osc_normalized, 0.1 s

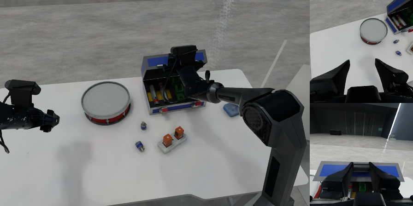R 547 -148 223, 98 11 -15, 11 -99 0, 40. L 300 293 206, 57 -13 -82, -22 -98 0, 69. Camera -107 13 723, 65 -8 -76, -10 -99 2

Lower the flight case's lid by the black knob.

[-0.076, -0.005, -0.051, -0.005, 0.025, 0.000, 0.27, 0.000, 0.000, 0.000, 0.000, 0.000, 0.000, -0.41]
